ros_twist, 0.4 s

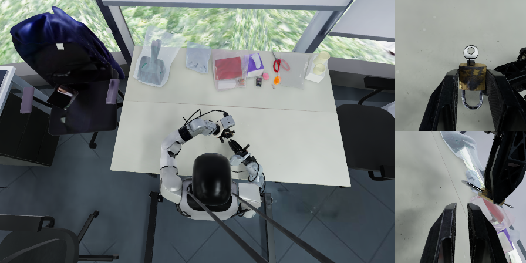R 251 -112 86, 76 64 -7, 40 -39 83, 11. L 283 -103 119, 9 -72 -69, -91 -35 24, 24. Camera -28 51 1042, 32 1 -95, 4 -100 1

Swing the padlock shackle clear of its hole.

right_twist: {linear: {x: 0.016, y: 0.002, z: 0.005}, angular: {x: 0.03, y: 0.01, z: 0.02}}
right_gripper: {position: 0.010}
left_twist: {linear: {x: 0.003, y: -0.005, z: 0.007}, angular: {x: -0.01, y: 0.01, z: 0.11}}
left_gripper: {position: 0.009}
